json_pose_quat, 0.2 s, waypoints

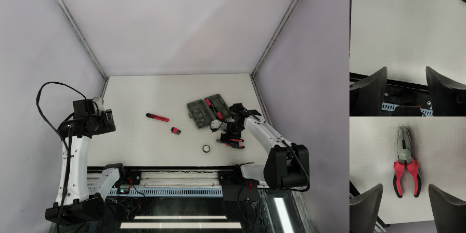R 198 -287 62, 4 17 -99, 98 -18 1, 72. L 196 345 208, 55 12 -82, 21 -98 0, 60. Camera -120 2 851, 51 2 -86, 0 -100 -3
{"right": {"position": [0.198, -0.287, 0.062], "rotation": [0.053, -0.766, -0.637, -0.068], "gripper": 0.072}, "left": {"position": [0.196, 0.345, 0.208], "rotation": [0.030, -0.950, -0.099, -0.295], "gripper": 0.060}}

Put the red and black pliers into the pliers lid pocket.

{"right": {"position": [0.201, -0.285, 0.022], "rotation": [0.047, -0.780, -0.620, -0.069]}, "left": {"position": [0.196, 0.346, 0.208], "rotation": [0.029, -0.949, -0.100, -0.297]}}
